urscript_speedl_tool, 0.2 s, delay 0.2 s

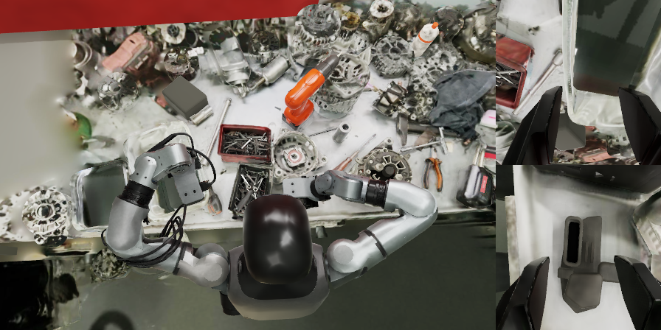R 128 914 191, -45 89 -3, -3 2 100, 48. L -158 801 241, -5 99 16, -94 0 -33, 44. Camera 958, 0 95 30, 100 0 0

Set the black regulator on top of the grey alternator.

speedl(in_tool([-0.003, -0.002, 0.052, 0.00, 0.00, 0.00]), a=5) # right
rq_move(102) # right
speedl(in_tool([0.000, 0.000, 0.000, 0.00, 0.00, 0.00]), a=5) # left
rq_move(116) # left
